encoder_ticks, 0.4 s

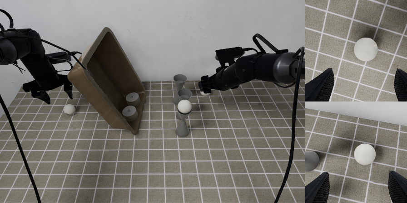R joints 13 116 -77 -4 19 5, 500 -177 98, 59 13 -79, 20 -98 -1, 65. L joints 6 122 -101 -1 64 -10, 464 338 100, 14 4 -99, 26 -96 -1, 65. Camera 17 20 535, 69 1 -72, -1 -100 -3
2192,3365,1171,2008,2265,2109,65,2115,3439,902,2035,2779,1932,65

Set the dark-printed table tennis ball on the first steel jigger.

2171,3393,1178,2020,2215,2074,66,2115,3439,902,2035,2779,1932,66
